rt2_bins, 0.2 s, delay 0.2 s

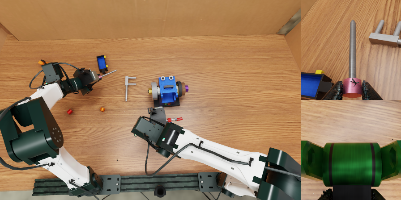R 204 -2 96, 38 2 -92, 16 -99 4, 26. L 447 263 97, 54 -69 -48, -84 -41 -35, 14. Camera 62 39 785, 37 -2 -93, -3 -100 1

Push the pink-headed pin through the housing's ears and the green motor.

0 135 116 124 128 130 123 255 120 113 129 131 121 118 255
